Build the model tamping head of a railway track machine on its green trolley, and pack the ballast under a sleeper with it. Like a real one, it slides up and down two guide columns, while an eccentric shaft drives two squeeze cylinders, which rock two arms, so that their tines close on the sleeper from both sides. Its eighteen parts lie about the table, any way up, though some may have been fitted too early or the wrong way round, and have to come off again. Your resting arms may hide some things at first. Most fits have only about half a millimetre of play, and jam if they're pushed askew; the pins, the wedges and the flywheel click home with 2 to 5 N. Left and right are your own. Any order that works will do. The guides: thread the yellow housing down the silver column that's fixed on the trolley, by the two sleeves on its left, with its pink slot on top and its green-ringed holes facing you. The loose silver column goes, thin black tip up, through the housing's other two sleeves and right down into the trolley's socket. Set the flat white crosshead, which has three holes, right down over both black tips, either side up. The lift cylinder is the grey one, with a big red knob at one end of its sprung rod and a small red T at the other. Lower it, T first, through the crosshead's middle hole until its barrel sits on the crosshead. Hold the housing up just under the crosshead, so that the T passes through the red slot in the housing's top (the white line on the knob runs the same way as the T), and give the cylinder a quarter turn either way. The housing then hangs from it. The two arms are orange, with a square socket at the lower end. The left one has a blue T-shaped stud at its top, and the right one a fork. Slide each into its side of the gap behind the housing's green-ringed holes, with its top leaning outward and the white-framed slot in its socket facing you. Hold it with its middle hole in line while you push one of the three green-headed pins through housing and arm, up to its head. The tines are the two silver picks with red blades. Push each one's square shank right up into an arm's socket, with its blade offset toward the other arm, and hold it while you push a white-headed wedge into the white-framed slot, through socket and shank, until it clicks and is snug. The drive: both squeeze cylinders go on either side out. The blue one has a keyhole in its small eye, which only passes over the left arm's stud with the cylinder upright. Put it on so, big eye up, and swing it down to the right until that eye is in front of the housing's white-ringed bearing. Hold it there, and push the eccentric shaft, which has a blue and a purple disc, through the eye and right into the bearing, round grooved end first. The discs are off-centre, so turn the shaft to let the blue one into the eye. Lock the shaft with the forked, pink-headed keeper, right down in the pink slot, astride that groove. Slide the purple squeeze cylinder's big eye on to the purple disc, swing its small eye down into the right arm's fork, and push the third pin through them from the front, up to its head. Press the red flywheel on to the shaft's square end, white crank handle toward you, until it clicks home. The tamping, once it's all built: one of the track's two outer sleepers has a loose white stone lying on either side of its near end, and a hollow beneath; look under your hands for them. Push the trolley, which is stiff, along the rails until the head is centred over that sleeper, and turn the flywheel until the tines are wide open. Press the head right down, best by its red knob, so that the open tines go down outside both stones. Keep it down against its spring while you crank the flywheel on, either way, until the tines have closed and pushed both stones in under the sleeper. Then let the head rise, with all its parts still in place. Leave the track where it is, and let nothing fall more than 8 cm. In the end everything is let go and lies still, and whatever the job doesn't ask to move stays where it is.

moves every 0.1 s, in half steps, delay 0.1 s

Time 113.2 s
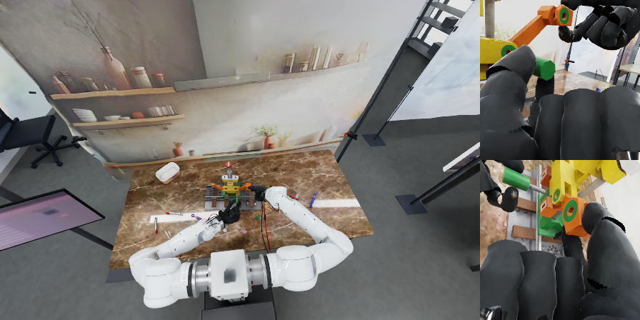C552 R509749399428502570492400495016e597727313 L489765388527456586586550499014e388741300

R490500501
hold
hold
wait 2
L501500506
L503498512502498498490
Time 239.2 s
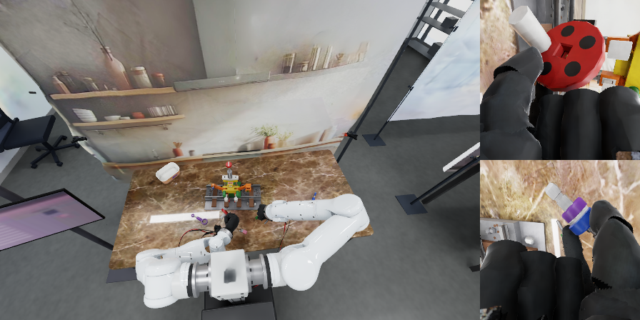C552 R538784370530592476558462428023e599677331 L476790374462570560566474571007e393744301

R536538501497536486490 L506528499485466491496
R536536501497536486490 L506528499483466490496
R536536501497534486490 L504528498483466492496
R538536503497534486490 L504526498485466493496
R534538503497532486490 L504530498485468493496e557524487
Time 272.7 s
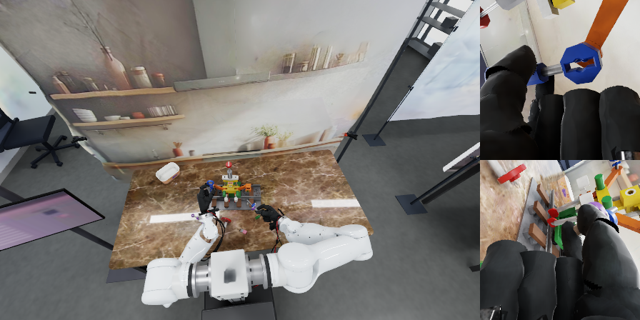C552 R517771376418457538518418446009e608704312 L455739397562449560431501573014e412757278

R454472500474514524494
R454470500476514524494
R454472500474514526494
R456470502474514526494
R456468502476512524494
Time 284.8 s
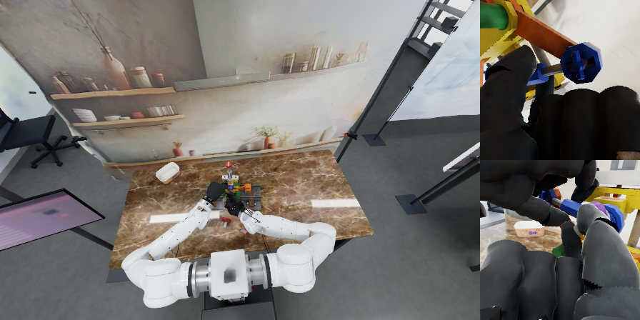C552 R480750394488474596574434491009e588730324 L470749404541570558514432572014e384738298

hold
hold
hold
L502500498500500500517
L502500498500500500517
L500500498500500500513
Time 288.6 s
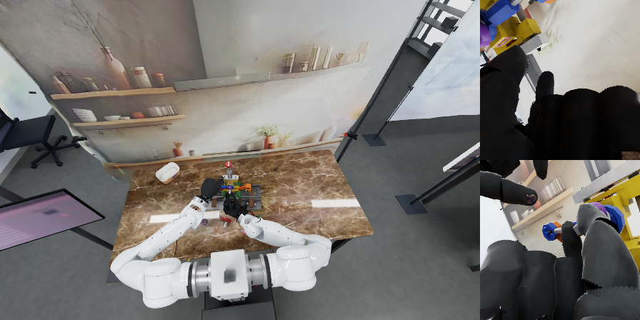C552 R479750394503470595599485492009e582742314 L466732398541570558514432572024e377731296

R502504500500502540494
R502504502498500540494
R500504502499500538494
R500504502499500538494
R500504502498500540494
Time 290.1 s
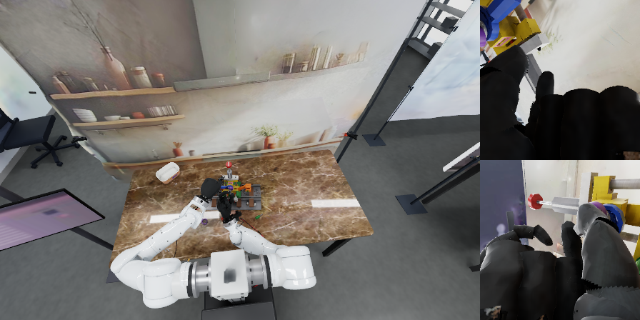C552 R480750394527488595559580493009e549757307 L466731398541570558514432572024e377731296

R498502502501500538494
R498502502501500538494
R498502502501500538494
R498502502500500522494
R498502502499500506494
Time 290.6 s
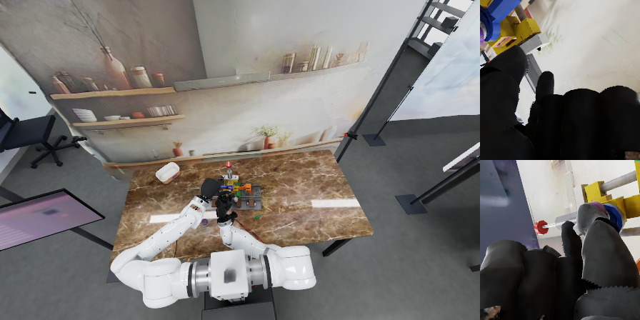C552 R479750393530497595530595494009e537757307 L466731398541570558514432572024e377731296

hold
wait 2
R500500500500498500514
R500500500500498500514
R500500500500500500511
hold
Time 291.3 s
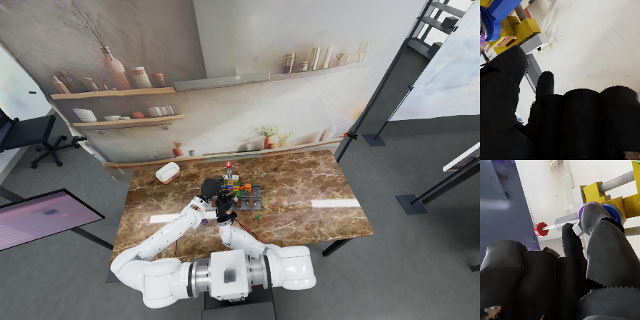C552 R479750394530497595529596494016e536757307 L466731398541570558514432572024e377731296

hold
hold
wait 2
R491502471502498498517
R479504442505498494517
R480510450502498496509
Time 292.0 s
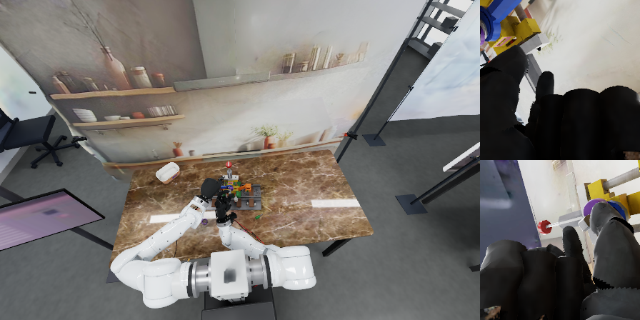C552 R478749390530495595530595496028e537757307 L466731398541570558514432572024e377731296

R495500469509492487500
R506488478520488476500
R514488483525488470500
R511486489525488472500
R513484493527488472500e561486538
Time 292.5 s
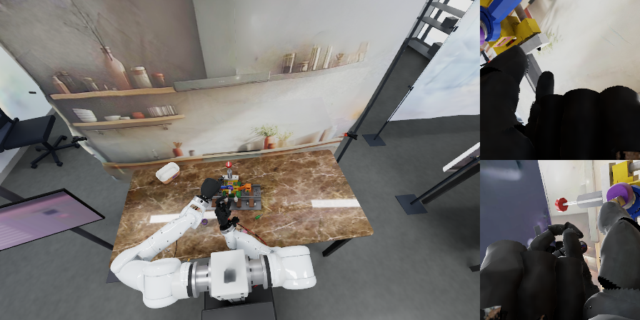C552 R478748383520477595545588512033e544757306 L466731398541570558514432572024e377731296

R513484491527488470500e563480542
R511484491527488468500
R509486491525488470500
R513490491525488470500
R513490491525490470500
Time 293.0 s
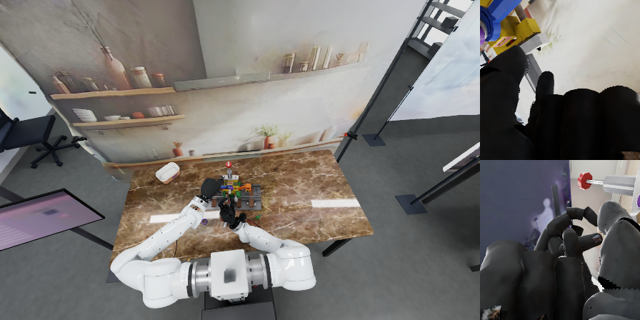C552 R481745380501453588564568535033e558753313 L466731398541570558514432572024e377731296

R513492493525490470500e555466537
R511492491525492470500e555460541
R511494489525490468500
R509496489525490468500
R511496491525492468500
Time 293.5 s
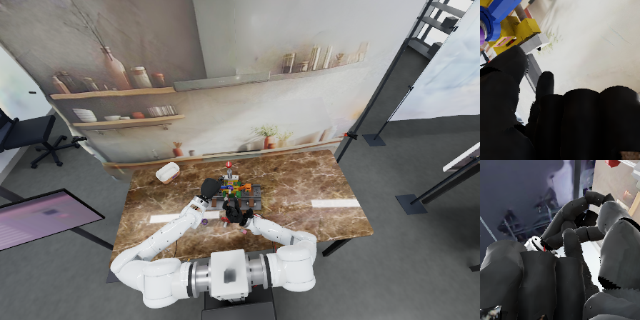C552 R483743378479438576575539553033e571745320 L466731398541570558514432572024e377731296

R513494493525492468500
R513496491525494468500
R513496491525494468500
R511500491525494468500e542450522
R513500493525494470500e540448522
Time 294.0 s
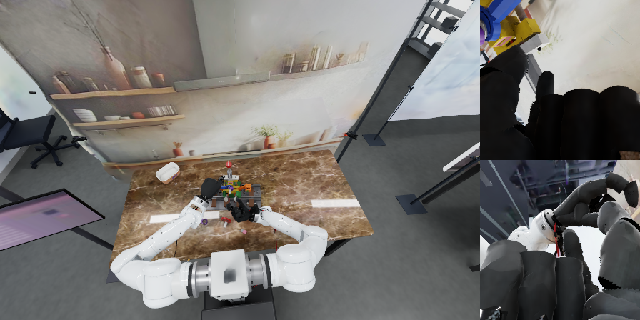C552 R486743376456432559578504562033e582737323 L466731398541570558514432572024e377731296

R511502489525494468500
R511502489525496468500
R511502491527498468500
R511502491527498470500
R511502491525496470500
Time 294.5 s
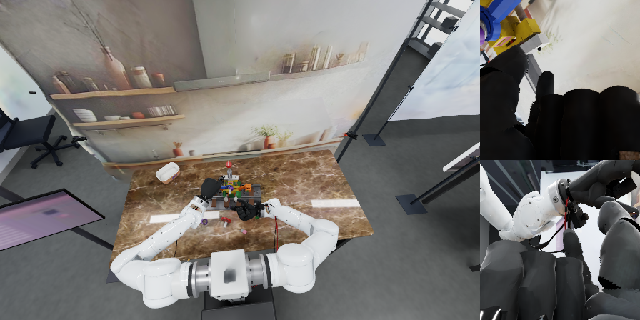C552 R488745373436436542572468562033e590726326 L466731398541570558514432572024e377731296

R511504491525496470500
R511502491525498472500
R511502491523498472500
R507500495516498481500e518466500
R507500495516498483500
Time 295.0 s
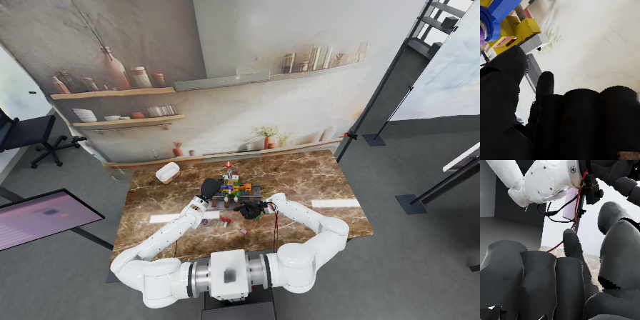C552 R491747371420447529559440554033e597718324 L466731398541570558514432572024e377731296

R507508491518498478500
R509506493518500480500
R502498496509500491500
R500498498
hold
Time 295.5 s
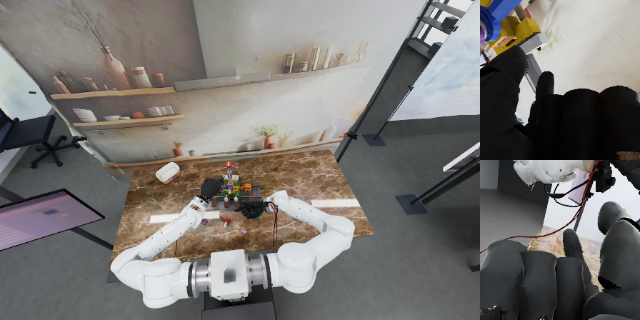C552 R492748370413456523550427547033e600712324 L466731398541570558514432572024e377731296

hold
R504504496511500489500
R509510491522498476500
R511510491529498472500
R509512489529500472500
R509514489529500472500
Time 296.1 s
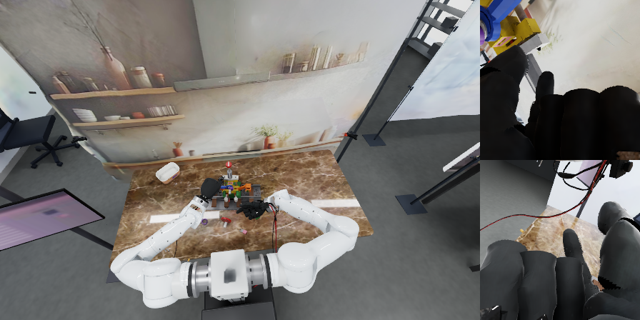C552 R494751368407468516536414535033e602709322 L466731398541570558514432572024e377731296

R509514489529500472500
R509514489531500473500
R507516487531498473500
R507516487529498472500
R507516487528500474500
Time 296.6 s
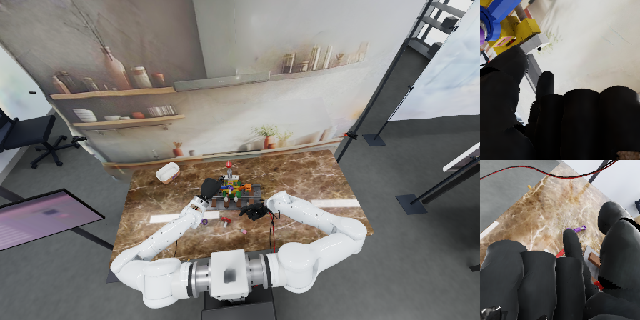C552 R496756366401489510512401510033e606704318 L466731398541570558514432572024e377731296

R509520487528500474500
R507522485528500474500
R507524485530498475500
R508526483530498475500
R508530481528498476500
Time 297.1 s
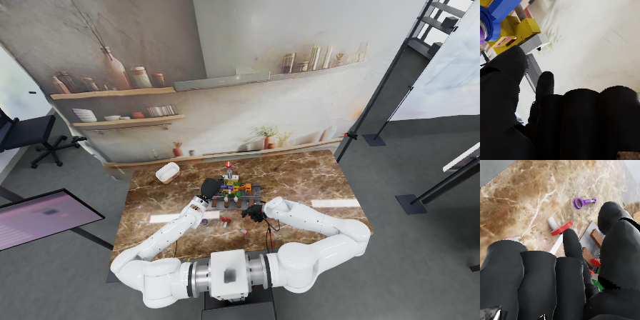C552 R499762364401510511488402482033e607703316 L466731398541570558514432572024e377731296

R506530478528498476500
R508534479530498477500
R506534478530498479500
R506536476528498478500
R504538476528498478500
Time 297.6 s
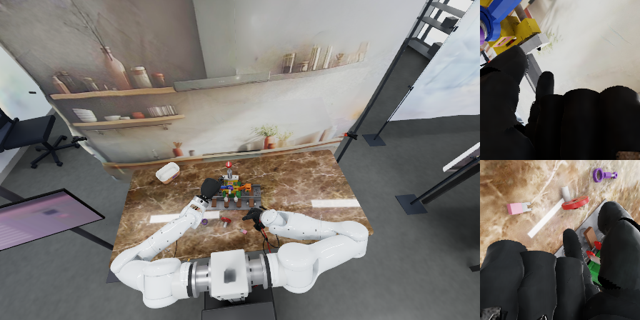C552 R502769362405528516468417455033e607705315 L466731398541570558514432572024e377731296

R506540476530496479500
R506544474528496478500
R508546475528496478500
R508546477530496481500
R510552477530496481500
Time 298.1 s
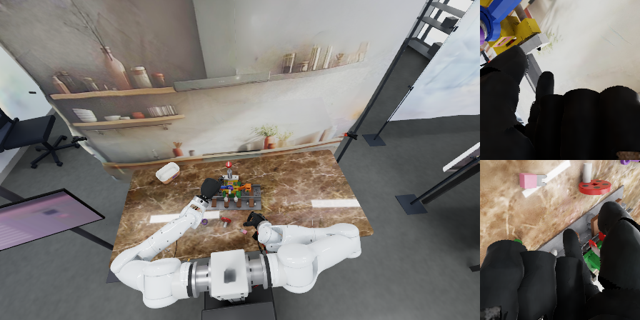C552 R504778359411539524456442432033e604713316 L466731398541570558514432572024e377731296

R510554477528496478500
R512556477530496479500
R512556479532494481500
R512558479528494482500
R512550483523496486500e484542474
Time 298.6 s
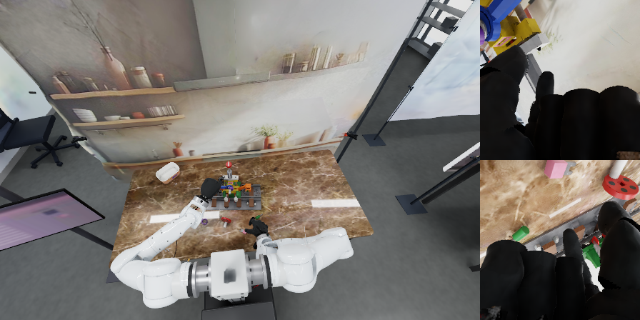C552 R506789356417544534452473417033e598723316 L466731398541570558514432572024e377731296

R509540485519496488500e491536469
R509528489509500493500
R507520495507500495500
R504514498510498495500
R505518494510498495500e496518474
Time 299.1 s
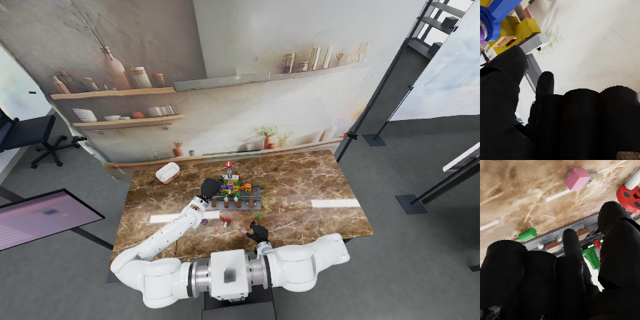C552 R508796354420545538452489413033e596730312 L466731398541570558514432572024e377731296

R505520492509498495500e497520468
R507522493509500493500
R507518495511498493500
R504514496507498495500
R502510496e500508480
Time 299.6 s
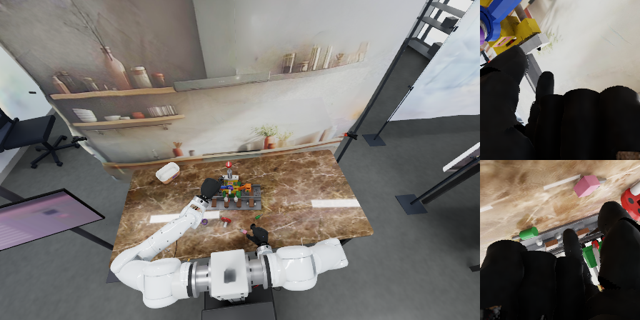C552 R508799354421546541454499411033e594734308 L466731398541570558514432572024e377731296

R500504496e502506480
R504504498
hold
hold
hold
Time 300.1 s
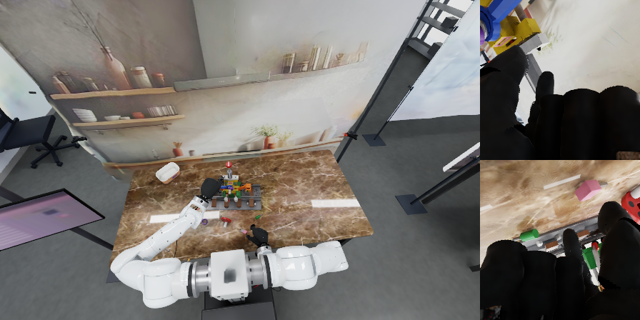C552 R508800353421546541454500411033e594735306 L466731398541570558514432572024e377731296

hold
R489516507
R479528512500502500500
R475526514
R481520512e482524482
R485518509e484522476
R489518507
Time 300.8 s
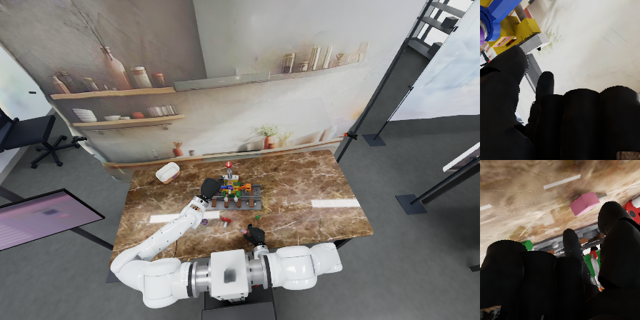C552 R504805356421546541454500411033e590739305 L466731398541570558514432572024e377731296

R489514507
R490508505
R491508505
R490508505e489512483
R489508507e490514481
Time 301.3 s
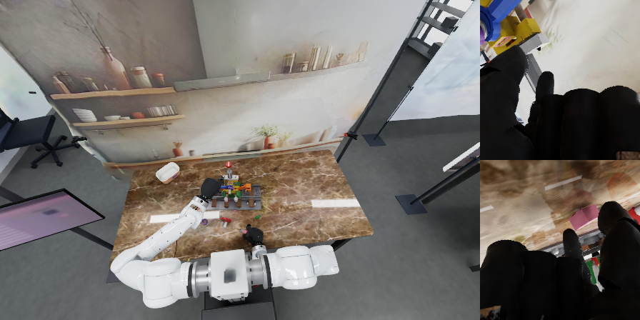C552 R502808357421546541454500411033e587742303 L466731398541570558514432572024e377731296

R494510503
R496506502
hold
hold
hold
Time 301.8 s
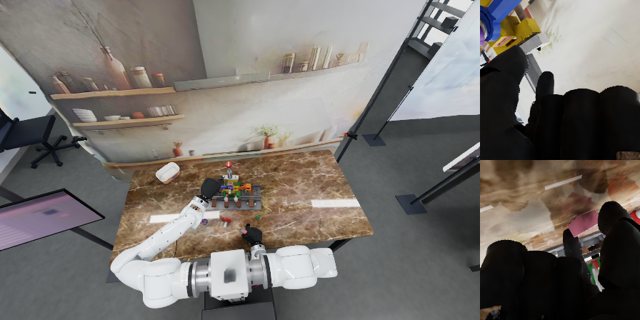C552 R501810358422546541453500412033e586744301 L466731398541570558514432572024e377731296

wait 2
R498498500502500502465
R498498500502500502465
R500500500500500500486
R500500500500500500486
R500500500500500500486
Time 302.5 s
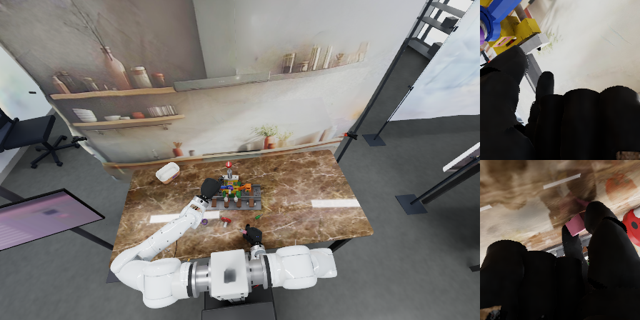C552 R500810358421545542453500412017e586743301 L466731398541570558514432572024e377730296

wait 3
R498470500502498498490 L484500499
R498440498503494494490 L468500497
R498422498505492494490 L456502496
R494420495509484489490 L450502496
R491422491512476483490 L442502495
R494450495507484487490e523472512 L458502496
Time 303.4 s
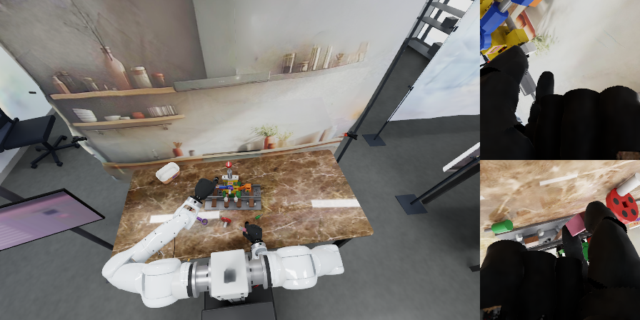C552 R500795356421549537462508408017e592737304 L457731397542570558514432572024e372726292

R494452497507482487490e521470514 L482502498
R494442497510476481490
R494430503514472477490
R490430503516472477490
R491434505516472477490
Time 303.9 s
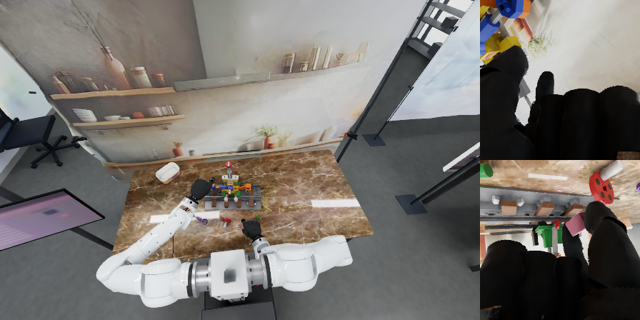C552 R498781356424560526484521404017e598726311 L454731397541570558514432572024e370723289

R491436509514472477490
R493438513514472477490
R491438515514472477490e521444508
R490442517514472477490e522452496
R492442523514474477490
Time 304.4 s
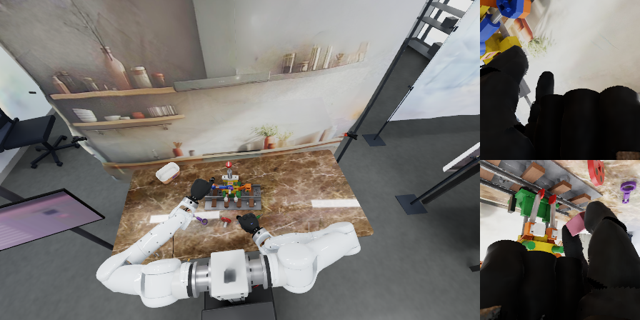C552 R495766357433572515515533407017e603712318 L454731397541570558514432572024e370723289

R492442527516474477490
R492444527516474477490
R491446529516472477490
R489446533518472480490
R489448537518474480490
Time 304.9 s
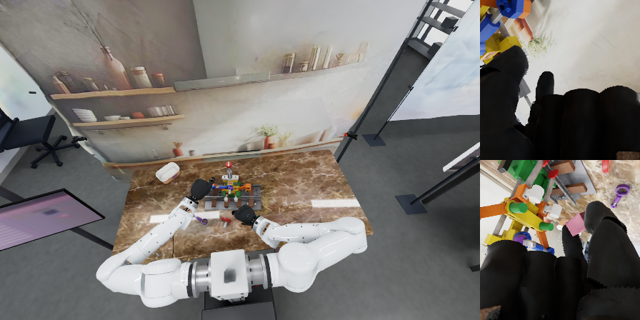C552 R492755363446584508545537418017e606701319 L454731397541570558514432572024e370723289

R490452539518474478490
R490452543516474477490
R488454545516472477490
R488456549518472478490
R489460551518474478490e485490529
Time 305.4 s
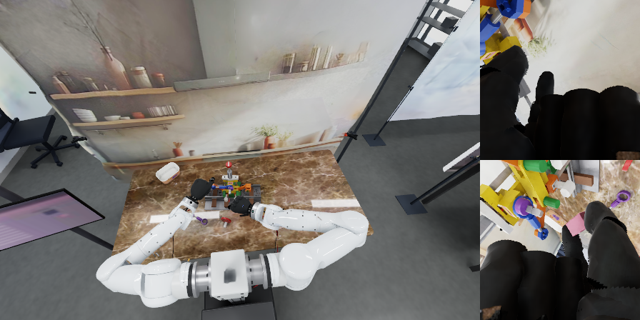C552 R489745371462592507571534438017e605695323 L454731397541570558514432572024e370723289

R487462553516474477490e481492532
R487464555516474479490
R487466557516474479490
R487468559516474477490
R484470563516472477490
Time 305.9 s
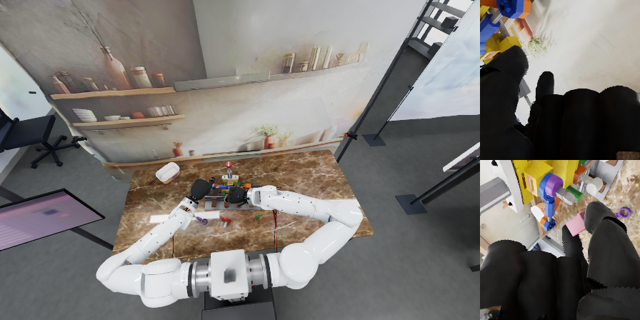C552 R486738383480597512590524462017e599692332 L454731397541570558514432572024e370723289

R486472565516472477490
R488478563514476479490
R489482555512480483490
R490486545509484487490
R493490537507488489490
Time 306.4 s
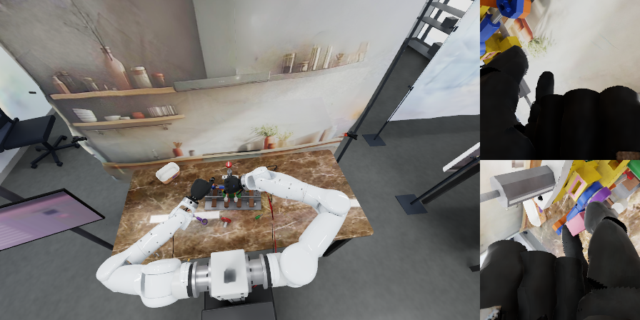C552 R483733396494598520599509486017e590687342 L454731397541570558514432572024e370723289

R495494530507492491490
R496496524505492494490
R496496520503494494490
R498498518503494494490
R497496516505494494490
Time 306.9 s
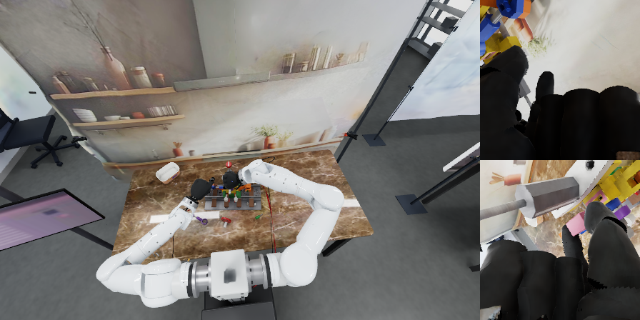C552 R481732402499597524600503494017e584684346 L454731397541570558514432572024e370723289

R499498516505496494490
R497496514502494496490
R499498510
R501498506
hold
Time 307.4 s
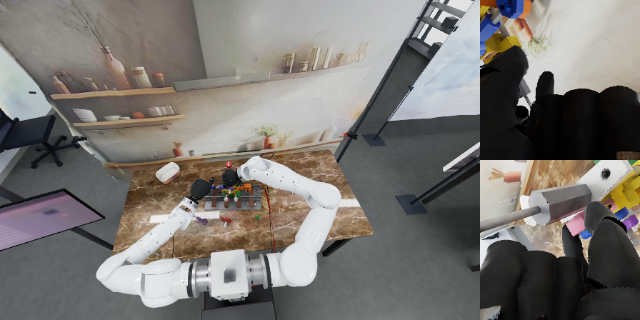C552 R481732405500597526600500499017e582683348 L454731397541570558514432572024e370723289

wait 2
R500506500506500499490
R500512498512498497490
R500510496508498499490
R500506496
hold
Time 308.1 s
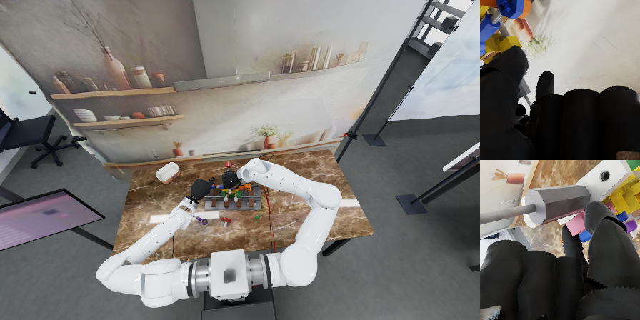C552 R481733405501595531600499500017e582684347 L454731397541570558514432572024e370723289

hold
R500506500
R500510500
R500510500
R500504500
hold
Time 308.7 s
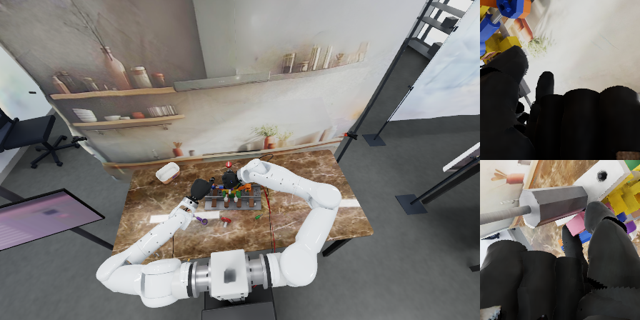C552 R481734405501595531600499499017e582684347 L454731397541570558514432572024e370723289

hold
hold
R498502500496498504490
R494502499491498507490
R496502502495500506490
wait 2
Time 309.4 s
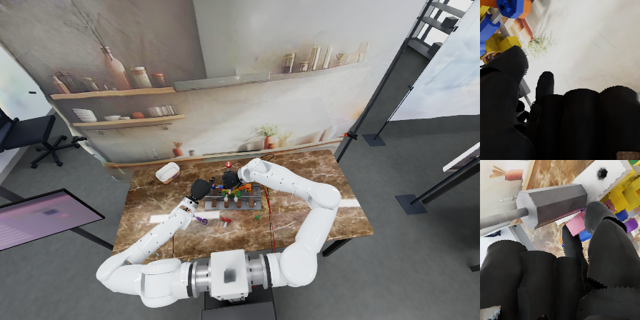C552 R480734405498596528600502500017e582685347 L454731397541570558514432572024e370723289

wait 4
R500504500
R500510500
R500514500
R500516500
R500518500
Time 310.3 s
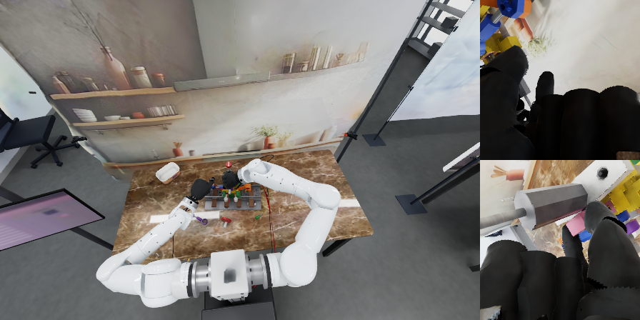C552 R480735405497596529600503500017e582685347 L454731397541570558514432572024e370723289

R500500500500500500490
R500500500
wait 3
R500502500
R502502498
R502508498
R502512498
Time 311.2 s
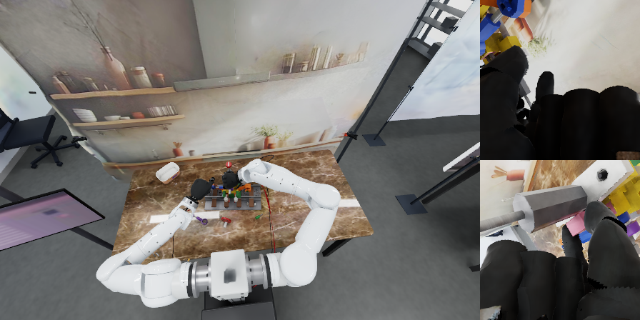C552 R480736406497596529600503500017e582686348 L454731397541570558514432572024e370723289

R500516498
R500520498
R500500500
R500500500
hold
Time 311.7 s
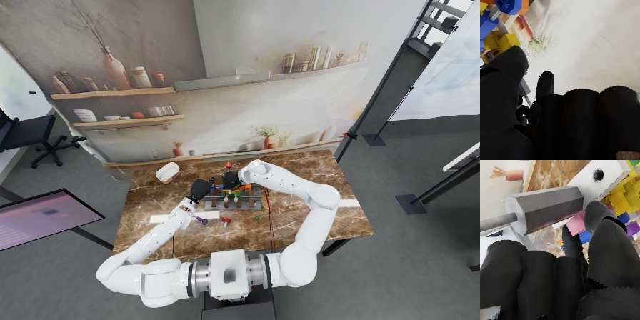C552 R480737406497596529600503500017e582686348 L454731397541570558514432572024e370723289

hold
R500506498
R500508498
R500512498
R500500500
R500500500
hold
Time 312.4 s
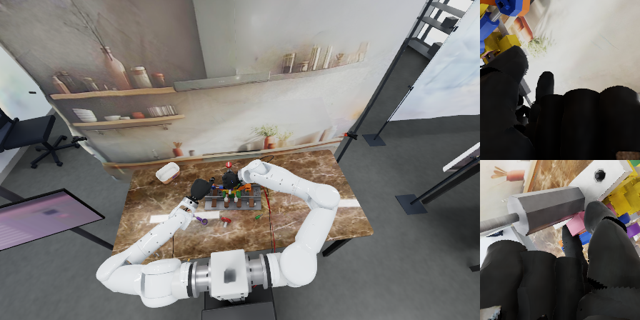C552 R480737406497596529600503500017e582686348 L454731397541570558514432572024e370723289

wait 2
R500504498
R500506498
R500510498
R500514498
R500500500
R500500500
hold
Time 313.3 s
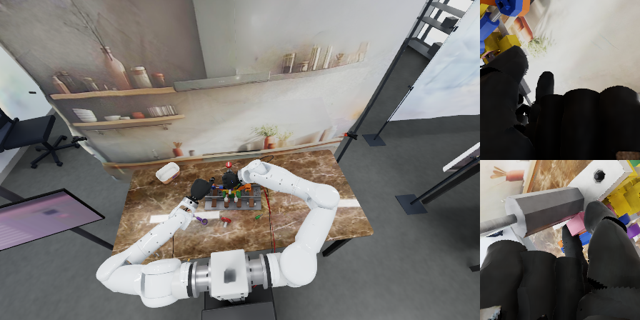C552 R480737406497596529600503500017e582686348 L454731397541570558514432572024e370723289

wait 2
R500500498
R500500496
R500502496
R501504494
R500510496
